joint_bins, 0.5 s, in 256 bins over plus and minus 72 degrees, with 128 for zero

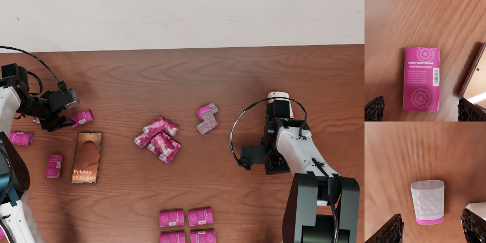R joints -6 104 64 -48 11 -99, 309 -327 54, 0 -21 -98, 100 2 -1, 54. L joints 14 137 111 -61 30 81, 482 295 57, 17 -46 -87, -92 -39 2, 60. Camera 53 -43 920, 42 -2 -91, -3 -100 0

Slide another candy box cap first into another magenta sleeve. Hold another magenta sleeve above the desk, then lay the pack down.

128 135 123 139 128 126 146 128 131 123 138 128 128 162
